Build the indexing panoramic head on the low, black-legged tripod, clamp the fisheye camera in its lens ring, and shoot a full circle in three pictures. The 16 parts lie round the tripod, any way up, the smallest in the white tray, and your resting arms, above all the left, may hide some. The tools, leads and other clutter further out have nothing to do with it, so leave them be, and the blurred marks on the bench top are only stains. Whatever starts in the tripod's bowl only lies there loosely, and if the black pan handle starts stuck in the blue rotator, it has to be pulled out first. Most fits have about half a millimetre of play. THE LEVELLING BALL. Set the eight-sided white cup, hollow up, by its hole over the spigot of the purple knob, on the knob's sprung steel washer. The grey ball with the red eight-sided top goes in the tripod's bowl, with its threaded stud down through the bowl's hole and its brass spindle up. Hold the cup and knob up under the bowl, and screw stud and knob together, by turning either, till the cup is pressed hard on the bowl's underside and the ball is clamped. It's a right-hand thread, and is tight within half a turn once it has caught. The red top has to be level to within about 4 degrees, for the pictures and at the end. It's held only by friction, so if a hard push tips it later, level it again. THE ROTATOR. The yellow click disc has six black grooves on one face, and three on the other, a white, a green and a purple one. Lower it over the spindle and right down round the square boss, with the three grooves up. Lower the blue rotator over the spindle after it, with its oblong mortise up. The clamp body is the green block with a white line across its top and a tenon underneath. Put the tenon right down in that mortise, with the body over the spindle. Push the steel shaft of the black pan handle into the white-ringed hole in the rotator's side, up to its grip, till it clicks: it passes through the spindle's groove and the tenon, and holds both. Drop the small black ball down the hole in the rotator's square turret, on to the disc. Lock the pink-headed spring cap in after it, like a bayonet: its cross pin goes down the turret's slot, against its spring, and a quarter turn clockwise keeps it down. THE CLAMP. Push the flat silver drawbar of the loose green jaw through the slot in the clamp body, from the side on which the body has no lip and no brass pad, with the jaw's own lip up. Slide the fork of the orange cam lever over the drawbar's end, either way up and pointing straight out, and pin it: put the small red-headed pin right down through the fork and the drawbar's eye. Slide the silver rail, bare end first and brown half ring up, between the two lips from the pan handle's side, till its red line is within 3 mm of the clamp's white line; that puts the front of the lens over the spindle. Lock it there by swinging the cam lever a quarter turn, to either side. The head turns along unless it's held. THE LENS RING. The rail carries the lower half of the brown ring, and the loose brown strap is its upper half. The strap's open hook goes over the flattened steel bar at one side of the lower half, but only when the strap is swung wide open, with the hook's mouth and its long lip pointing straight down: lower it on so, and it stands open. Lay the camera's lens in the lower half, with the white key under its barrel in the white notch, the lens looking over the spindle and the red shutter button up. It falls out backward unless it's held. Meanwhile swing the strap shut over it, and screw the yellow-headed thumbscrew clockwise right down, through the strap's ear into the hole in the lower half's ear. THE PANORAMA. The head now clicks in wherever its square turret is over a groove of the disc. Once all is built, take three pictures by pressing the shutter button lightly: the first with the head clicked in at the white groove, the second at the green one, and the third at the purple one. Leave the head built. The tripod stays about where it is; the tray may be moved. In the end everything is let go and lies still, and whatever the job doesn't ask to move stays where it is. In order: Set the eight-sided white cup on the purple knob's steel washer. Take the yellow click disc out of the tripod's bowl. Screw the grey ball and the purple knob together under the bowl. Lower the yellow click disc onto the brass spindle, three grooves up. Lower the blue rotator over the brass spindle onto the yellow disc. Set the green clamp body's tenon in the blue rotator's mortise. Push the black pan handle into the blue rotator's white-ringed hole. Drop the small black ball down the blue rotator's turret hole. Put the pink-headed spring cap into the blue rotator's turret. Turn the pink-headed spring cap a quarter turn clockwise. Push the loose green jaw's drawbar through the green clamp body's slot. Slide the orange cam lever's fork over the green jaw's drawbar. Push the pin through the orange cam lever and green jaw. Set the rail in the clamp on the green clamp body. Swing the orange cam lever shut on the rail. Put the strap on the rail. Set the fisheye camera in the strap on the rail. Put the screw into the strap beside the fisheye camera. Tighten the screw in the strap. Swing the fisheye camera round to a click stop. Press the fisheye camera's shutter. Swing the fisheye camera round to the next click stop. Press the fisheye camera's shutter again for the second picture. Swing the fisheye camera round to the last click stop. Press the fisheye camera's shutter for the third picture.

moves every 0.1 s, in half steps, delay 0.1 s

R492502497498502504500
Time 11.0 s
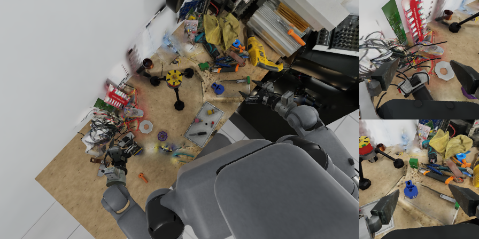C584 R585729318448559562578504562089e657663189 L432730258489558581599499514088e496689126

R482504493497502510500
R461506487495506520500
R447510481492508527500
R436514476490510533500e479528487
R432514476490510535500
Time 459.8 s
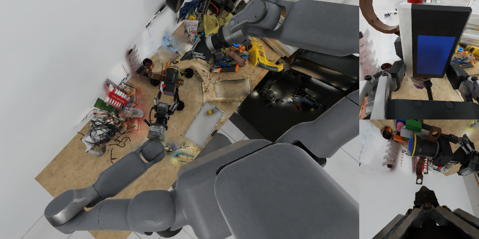C584 R502671326422562493511502401000e634589293 L492713312522523595598499478062e407664190

R480516495481528513500
R480518493479528511500
R478516497479528509500
R478514493477526510500
R478512495479526509500
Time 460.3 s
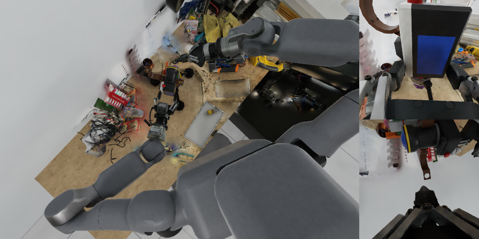C584 R496674327415553504485483403000e637594296 L492713312522523595598499478062e407664190

R478512495478528507500
R478514493476526506500
R476514494474524504500
R476514496472522500500
R474512496472520498500
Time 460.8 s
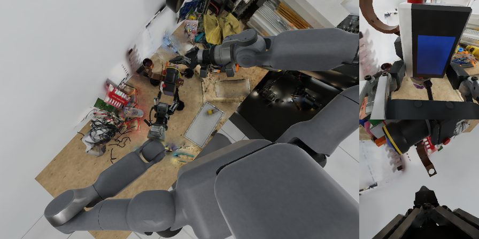C584 R491676328415551514465463414000e634596299 L492713312522523595598499478062e407664190

R474512498472518496500
R474512500472518496500
R474512502472520496500
R476512502470520494500
R474512500470516494500
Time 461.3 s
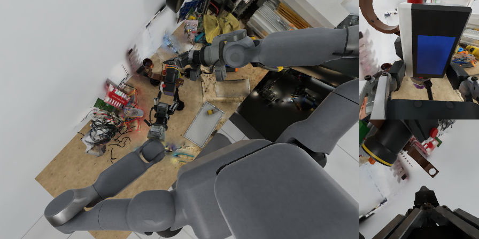C584 R485680328420558514447442438000e626594304 L492713312522523595598499478062e407664190

R474510502470512494500
R474510502467508492500
R474510506467506490500
R472510508465506490500
R472510508465506490500
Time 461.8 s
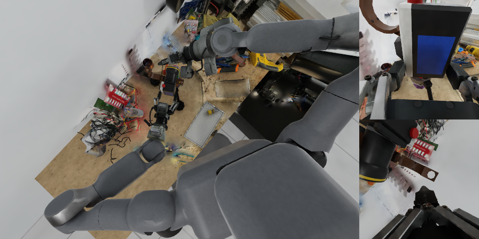C584 R480683328425566503439431461000e617594307 L492713312522523595598499478062e407664190

R474510508467506492500
R474510506465504492500
R474512506465500492500
R473512510467496492500
R473514510466494494500
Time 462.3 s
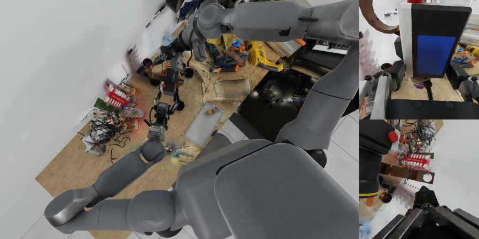C584 R473685328430569479432427487000e604599314 L492713312522523595598499478062e407664190

R471514510466492496500
R473516512466492494500
R471516510466492494500e494674561
R464512502468496502500
R462508497472498506500
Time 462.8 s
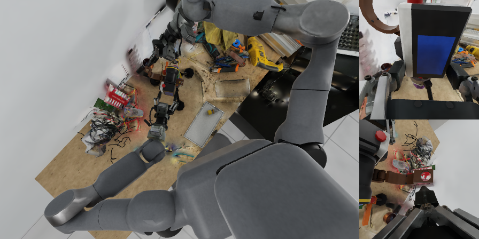C584 R468689329437564457428430501000e595616322 L492713312522523595598499478062e407664190

R476506494484498503500
R477504489492500503500
R483508489
R485510489e494538502
R489508489e496544502
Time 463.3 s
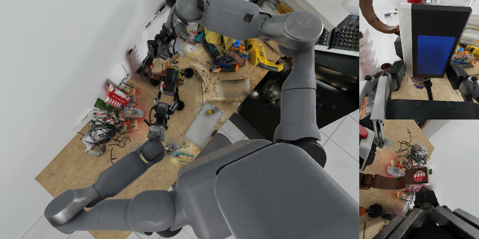C584 R463692327436559451429430508000e592633325 L492713312522523595598499478062e407664190

R487504489
R494502494
R493504492
R491506493e494524500
R491506491e494530500
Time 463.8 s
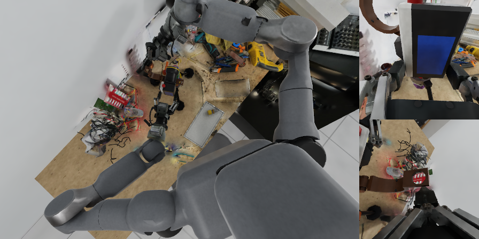C584 R461694326436559451429430508000e592639326 L492713312522523595598499478062e407664190

R493502490
R496498494
R500500496
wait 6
R504496502
R510492503
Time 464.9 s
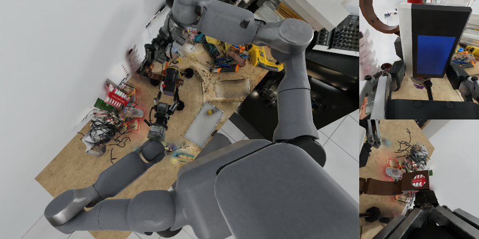C584 R460694325436559451429430508000e592641325 L492713312522523595598499478062e407664190

R518484505
R524476502
R528472500e530504498
R528474496e530508498
R528476492
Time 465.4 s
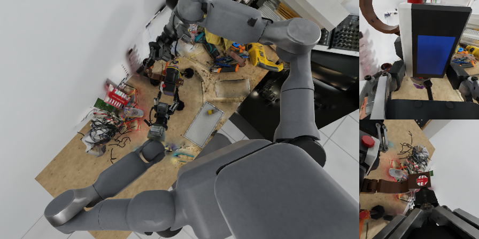C584 R466689325436559451429430508000e598641325 L492713312522523595598499478062e407664190

R529478490
R532482492
R532484492
R534486492
R535486490
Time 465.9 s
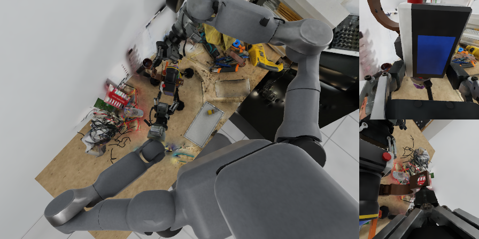C584 R474686323436559451429430508000e606641324 L492713312522523595598499478062e407664190

R536490492e534510492
R534492492e534514492
R534500492
R532504492
R522504495
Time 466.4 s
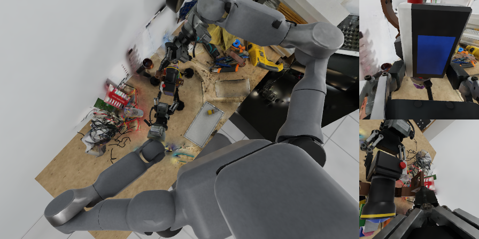C584 R482685321436559451429430508000e613642322 L492713312522523595598499478062e407664190

R518502495
R516502495
R516502497
R514502497
R510500497
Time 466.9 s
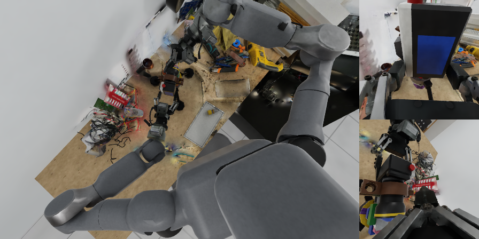C584 R486686320436559451429430508000e618642321 L492713312522523595598499478062e407664190

R510500497
R510502495
R510502497
R506500498
hold
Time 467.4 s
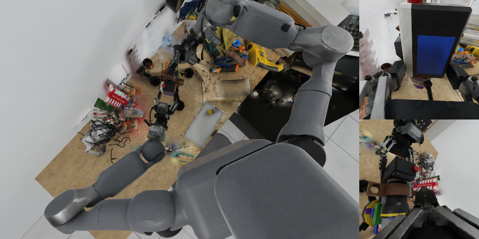C584 R489686320436559451429430508000e620642320 L492713312522523595598499478062e407664190

hold
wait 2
R506494504
R513490507
R530488506506496498500
R544484501514494495500
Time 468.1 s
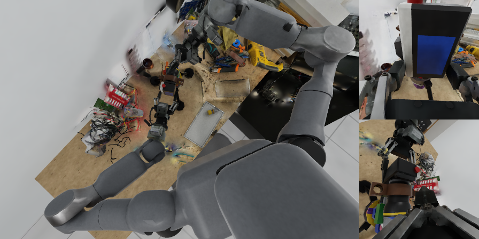C584 R491686320437560450429430507000e622641319 L492713312522523595598499478062e407665190

R555484484522490493540
R562486470527486490540
R541490477520490495540
R540492475520490495524
R554496470525488490511
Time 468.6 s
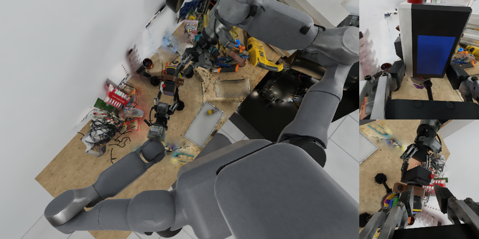C584 R504684315445572457425435488046e630637315 L492713312522523595598499478062e407665190

R542492473522490493505
R542492473522490495500
R556496468525486490500
R544492473520490493500
R542494475522488495500
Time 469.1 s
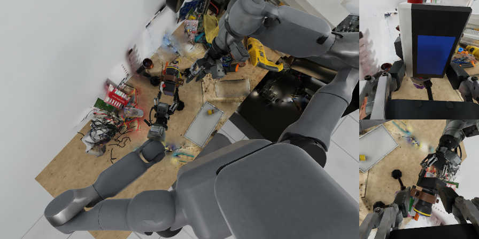C584 R516683308455583467422445469050e638633310 L492713312522523595598499478062e407665190

R556500472528486492500
R542496475520488495500
R540508475520486495500e525478478
R552524474524482492500e530480474
R541520477518486493500
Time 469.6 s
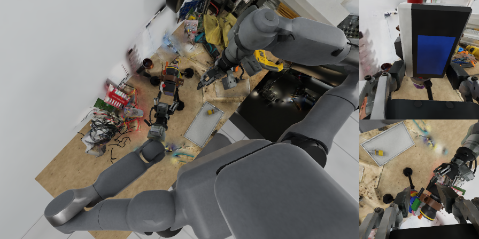C584 R526685303462590478424456452050e643631306 L492713312522523595598499478062e407665190

R537530482514486493500
R543544485515484491500
R541544481511486491500
R535550482509490491500e513494487
R537560484509492489500e511492489
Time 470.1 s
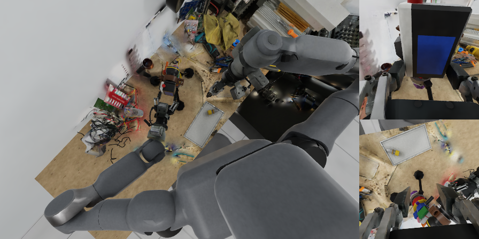C584 R537695299471595487429469437050e648631302 L492713312522523595598499478062e407665190

R537556480509492487500
R529558482507488489500
R525568484507484489500
R519554483501488492500
R511550481502478494500e470384500
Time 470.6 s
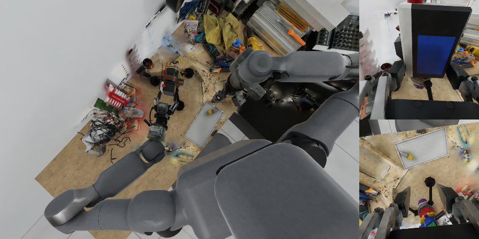C584 R543709295480598492433480429050e647626301 L492713312522523595598499478062e407665190

R507556491504468498500e435294492
R526570504510458493500e417298493
R541580509511454489500e422356501
R547582507511454487500e429420515
R532572498507462489500
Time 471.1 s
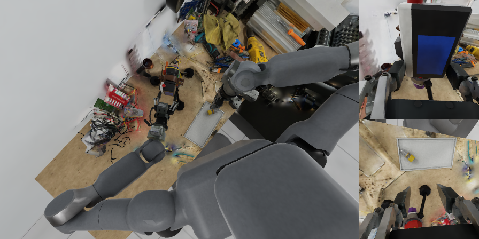C584 R544724294484598492459486410050e635606304 L492713312522523595598499478062e407665190

R512564493506466496500
R507564487504466496500e440498534
R505564488504464496500e424482533
R514564493506462494500
R513566491504464494500
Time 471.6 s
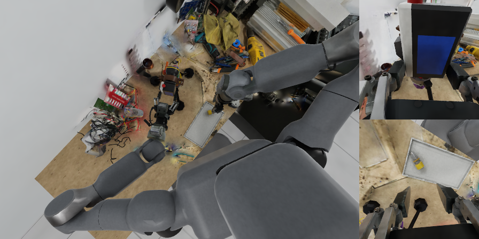C584 R545737293488599493487492401050e622604311 L492713312522523595598499478062e407665190

R509566489504464496500e408492528
R507560491504468496500e395480523
R516552497506472494500
R510542497504478496500
R506534494502484498500e434494508
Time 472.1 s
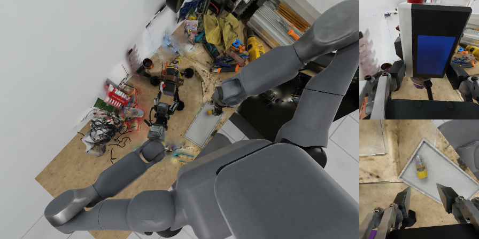C584 R546751291493600495515496401050e604604317 L492713312522523595598499478062e407665190

R504528498502490500500e434488502
R508522503504490496500
R505518508502492498500
R500516504
R502512502502498500500e474498500
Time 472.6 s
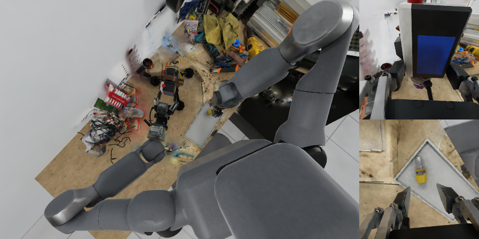C584 R547757290494600495524497403050e593604318 L492713312522523595598499478062e407665190

R502512500e468498500
R504512502502496498500
R502514502
R500510504
R500504502
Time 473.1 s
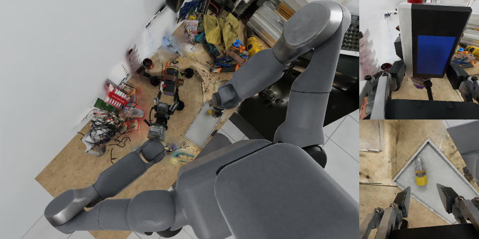C584 R547760290494600496526497403050e589605319 L492713312522523595598499478062e407665190

hold
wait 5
R500508502
R498516502
R498526500502500502500
R498530500
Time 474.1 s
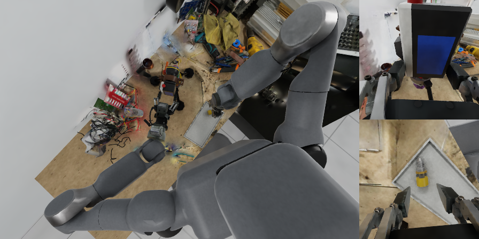C584 R546762291493600497526499403050e587607320 L492713312522523595598499478062e407665190

R502528496
R502518498
R500514498
R500514500
R498514500
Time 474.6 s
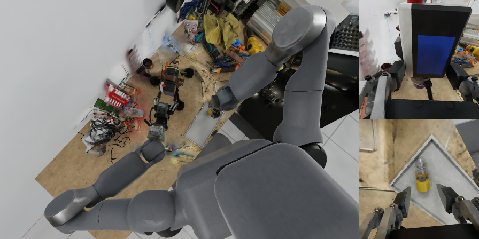C584 R546767290493600497526499403050e586612321 L492713312522523595598499478062e407665190

R498514500
R498514500
R498512500
R500510500e508516505
R500506498e508512503
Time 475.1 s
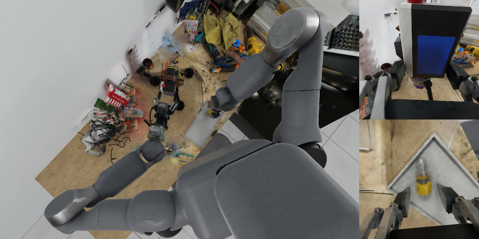C584 R546770290493600497526499403050e585615322 L492713312522523595598499478062e407665190

hold
hold
hold
hold
hold
hold
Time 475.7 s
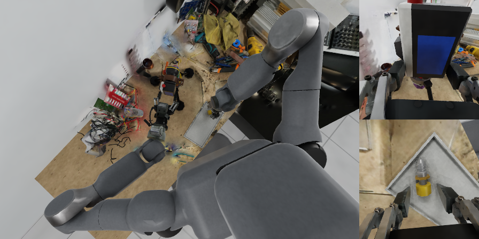C584 R546771290493600497526499403050e585616322 L492713312522523595598499478062e407665190

hold
R500500500502500500460
R500500500502500500460
R500500498500500500460
R500500498498500500475
R500500498498500500475
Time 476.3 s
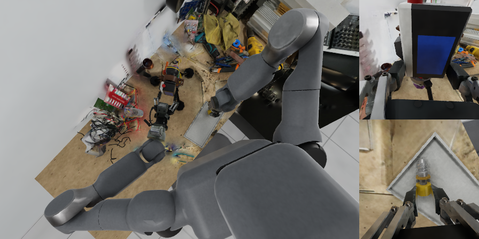C584 R546771290493600498526500403026e585616323 L492713312522523595598499478062e407665190

R500500498500500500475
hold
hold
hold
hold
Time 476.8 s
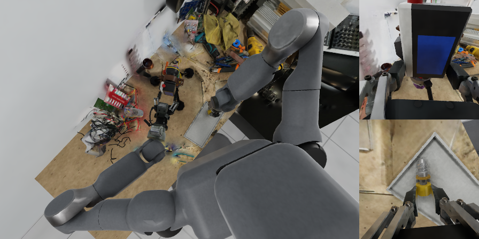C584 R546771290493600498525500403026e586616322 L492713312522523595598499478062e407665190

R500490498
R500482498
R494456504500500502490
R489436511500502506490
R477414520503504510490
R472402524503504512490
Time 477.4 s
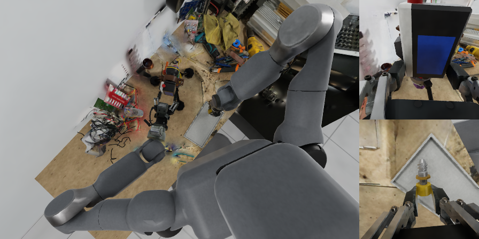C584 R545760291491600498524500403026e592606318 L492713312522523595598499478062e407665190

R464392526503504516490
R462390531503506518490
R462390531503506516490e564418438
R462390533505506516490e560424432
R462390535505506518490
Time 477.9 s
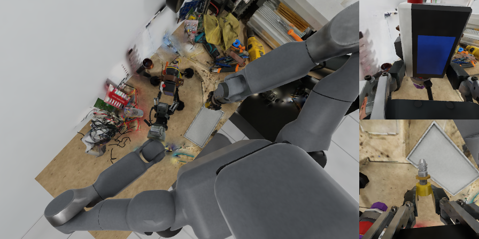C584 R537736296479598499520503402026e606589308 L492713312522523595598499478062e407665190

R462388533505506518490
R462388533505506518490
R460388531505506518490e551454426
R458390533503508520490e548462431
R457392541505508522490
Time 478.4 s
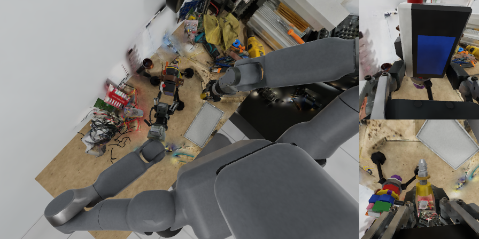C584 R528710301466594502514507401026e621578292 L492713312522523595598499478062e407665190

R451396543506510528490
R447396542506512530490
R447400540506512530490e546504465
R447400540506510532490
R452420537506512532490
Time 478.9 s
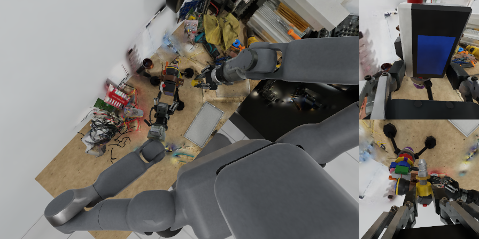C584 R516686310446584509503512401026e632577282 L492713312522523595598499478062e407665190

R454438535504514534490
R460466527504512534490
R463484520504512536490
R473506512500512534490
R476516508500512534490
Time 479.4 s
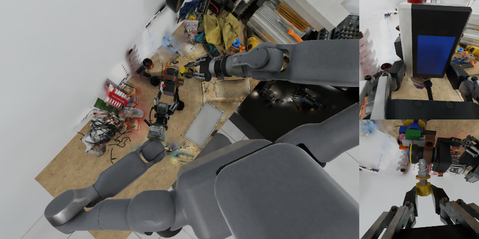C584 R504674319423560521486516402026e641587285 L492713312522523595598499478062e407665190

R484530505500514534490
R490542497498514534490
R497550492496514532490
R499552490498512532490
R503548488498512532490
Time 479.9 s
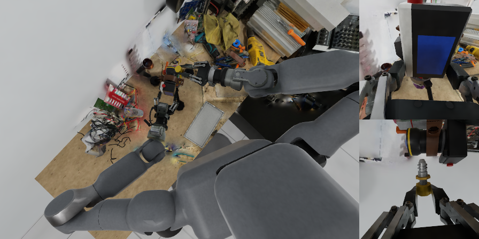C584 R500679321411531533470514406026e641602297 L492713312522523595598499478062e407665190

R509546485496514530490
R511536483496514530490
R509530479498512532490e499618540
R507526487497506518490e519598515
R510526497495506510490
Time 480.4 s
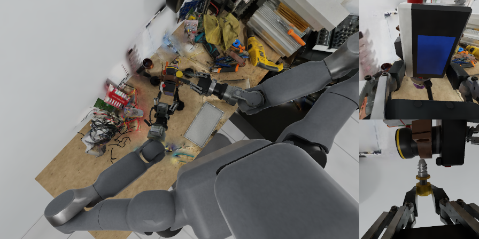C584 R502686317410507542458505409026e637622309 L492713312522523595598499478062e407665190

R504510500499504510490
R504516498499504510490e508560501
R502512498501504508490e520562493
R504516504498504504490
R502514502500502504490
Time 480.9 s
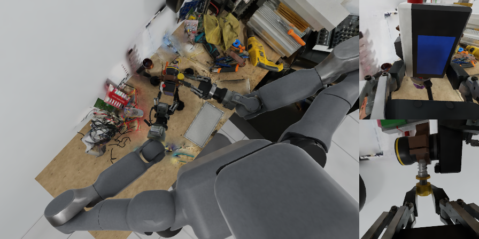C584 R503688316410501544456502410026e640634309 L492713312522523595598499478062e407665190

R502510502e513530491
R500508500e515524489
hold
hold
hold
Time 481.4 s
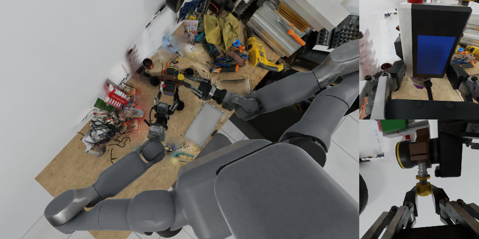C584 R503689317411499545455501411026e642639308 L492713312522523595598499478062e407665190

hold
R502498500500498498490
R504496500
R504496502
Re513506489
Re511506491
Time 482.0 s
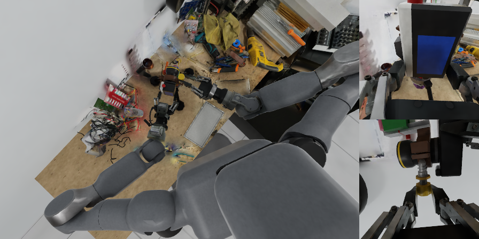C584 R503689317410500544456502410026e643638307 L492713312522523595598499478062e407665190

hold
hold
hold
R502500498
R502502498500500498490
R500506498
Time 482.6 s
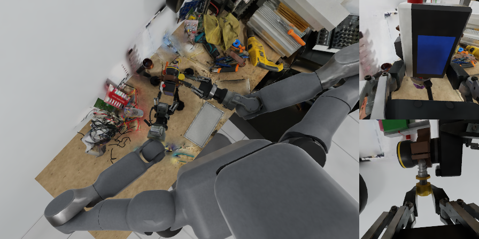C584 R504689317410501544456502410026e644640306 L492713312522523595598499478062e407665190

R500506498
R500506498e506512494
R500508500e508514493
R500508502
R500508502
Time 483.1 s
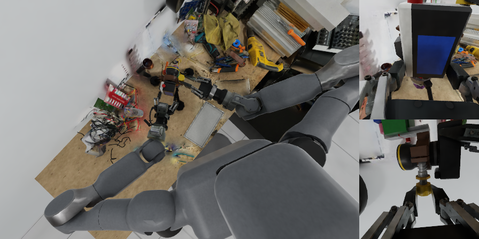C584 R503691316410501544456502410026e645641305 L492713312522523595598499478062e407665190

R500508500
R500508500
R500512500
R500516500
R500500500
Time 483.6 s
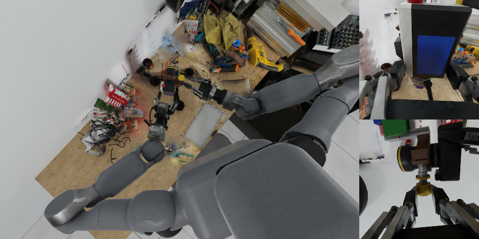C584 R503691316410500544456502410026e645642305 L492713312522523595598499478062e407665190

R500500500500500500490
hold
hold
hold
hold
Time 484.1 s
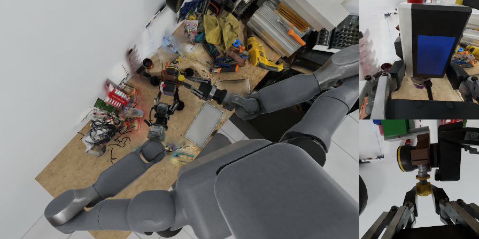C584 R503691316410500544456502410026e644642306 L492713312522523595598499478062e407665190

R500500500
R500496500
R500496500500502498490
R502496500502504496490
hold
R500498500
R500500502
